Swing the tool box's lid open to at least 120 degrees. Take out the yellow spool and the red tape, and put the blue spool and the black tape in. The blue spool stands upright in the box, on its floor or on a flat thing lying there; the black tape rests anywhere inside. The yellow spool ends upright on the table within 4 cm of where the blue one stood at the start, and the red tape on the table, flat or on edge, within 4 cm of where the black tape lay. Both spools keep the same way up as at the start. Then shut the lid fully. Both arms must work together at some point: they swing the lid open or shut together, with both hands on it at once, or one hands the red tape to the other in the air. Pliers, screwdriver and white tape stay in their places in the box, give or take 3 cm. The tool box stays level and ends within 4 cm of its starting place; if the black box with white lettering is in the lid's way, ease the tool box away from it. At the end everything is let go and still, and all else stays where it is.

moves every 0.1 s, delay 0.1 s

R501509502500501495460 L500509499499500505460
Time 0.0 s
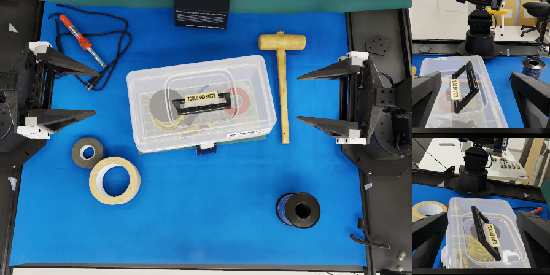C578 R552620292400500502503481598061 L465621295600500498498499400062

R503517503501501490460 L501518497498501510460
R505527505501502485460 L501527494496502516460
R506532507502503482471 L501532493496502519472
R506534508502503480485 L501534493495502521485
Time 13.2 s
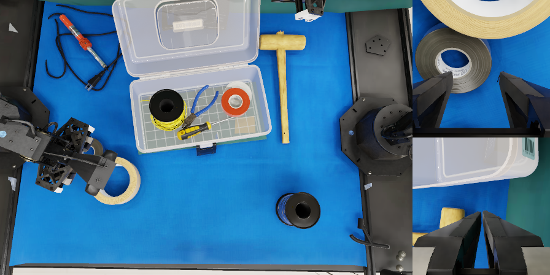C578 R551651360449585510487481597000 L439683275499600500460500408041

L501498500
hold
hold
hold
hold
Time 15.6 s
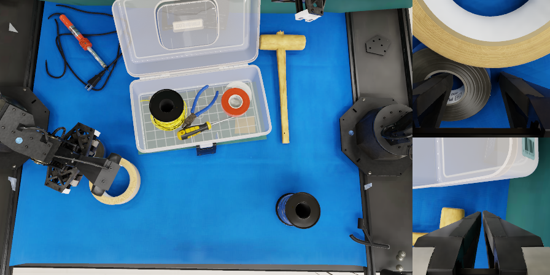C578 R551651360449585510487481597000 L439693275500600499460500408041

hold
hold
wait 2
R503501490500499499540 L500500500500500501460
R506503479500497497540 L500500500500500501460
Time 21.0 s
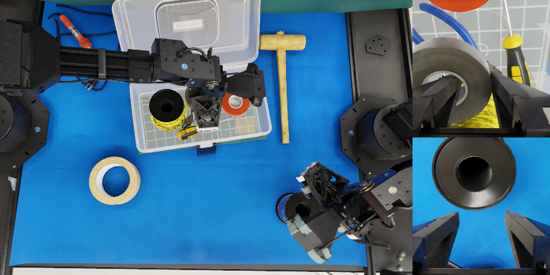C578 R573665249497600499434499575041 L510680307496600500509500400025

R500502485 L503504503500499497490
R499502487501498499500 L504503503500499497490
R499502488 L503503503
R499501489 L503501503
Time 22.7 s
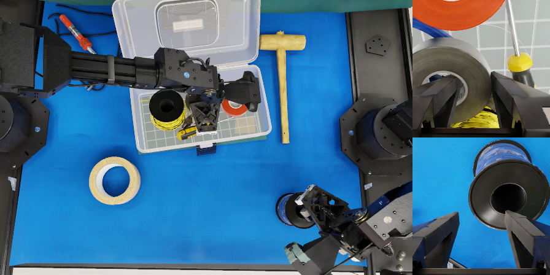C578 R573666240501600500431501572041 L510689307497600499509500400025

L503493503
L503493504
L503493503501500498518
L503493503500500498518
L502494502500500498514
L503493502
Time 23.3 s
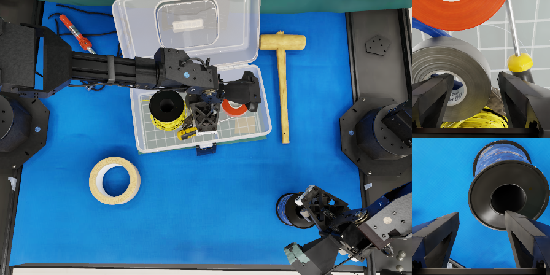C578 R573666240501600500431501572041 L510690307497600499509500400040

L502493502
L502494502
L502494501
L502483501
L502472500
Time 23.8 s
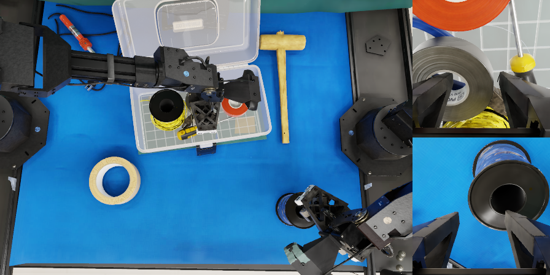C578 R573666240501600500431501572041 L510689308498600499510500400041

L509463499501500496500
L518458499501501493500
L529472498501501493500
L534486496501502494500
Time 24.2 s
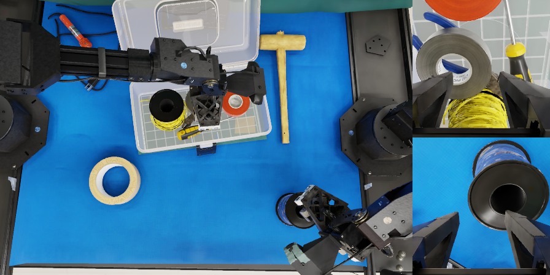C578 R573666240501600500431501572041 L513678308501600500510500400041

L527497496500501497500
L523505495500501499500
L522506494500502498500
L521507493
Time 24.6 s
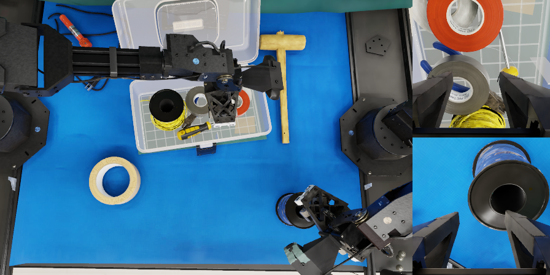C578 R573666240501600500431501572041 L521676309506600500509500400041

L519506493
L513505493
L511504494500501499500
L511505493
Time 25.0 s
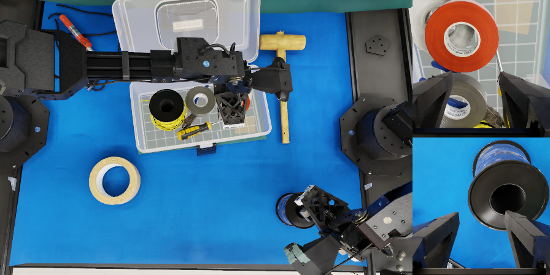C578 R573666240501600500431501572041 L526677308507600500509500400041

L511505494
L512506493
L512505493500501499500
L510505493
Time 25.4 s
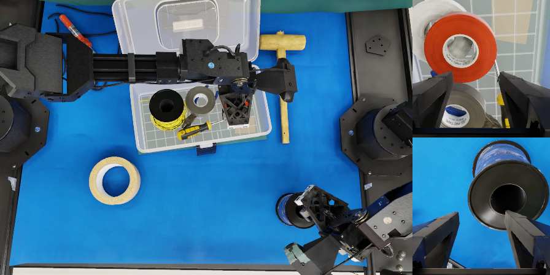C578 R573666240501600500431501572041 L529677308508600500509500400041

L508503494
L505503494
L504503493
L503504494
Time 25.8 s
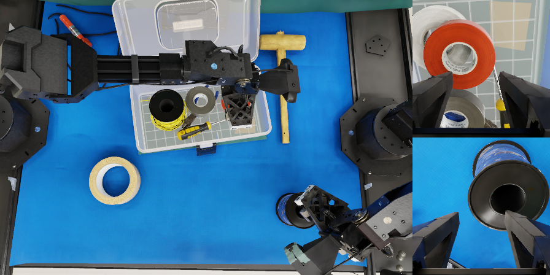C578 R573666240501600500431501572041 L530678308509600500508500400041

L503503494
L503502495
L502501498
hold
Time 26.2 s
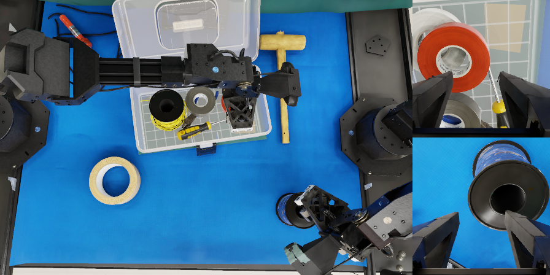C578 R573666240501600500431501572041 L531678307509600500507500400041

hold
hold
R500504499 L501506501
R499509499 L501512502
R499515500 L502514502
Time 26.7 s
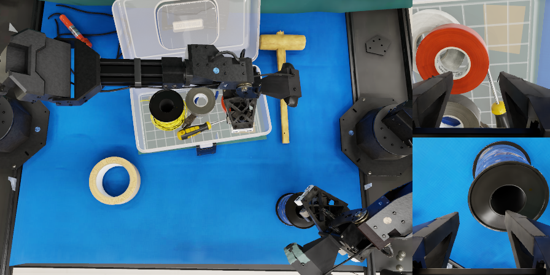C578 R573667240501600500431501572041 L532679306509600500507500400041

R501518501 L501514501
R503520503 L499513500
R503517504 L498513500
R503514503 L497511501
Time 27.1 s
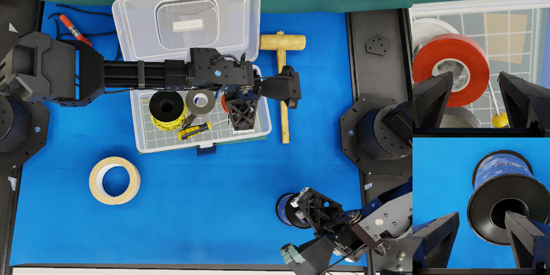C578 R572671239500600499431501572041 L533682307510599500507500400041

R503512503 L497511501
R504513504 L497512501
R504513504 L497514501
R504514504 L497514501
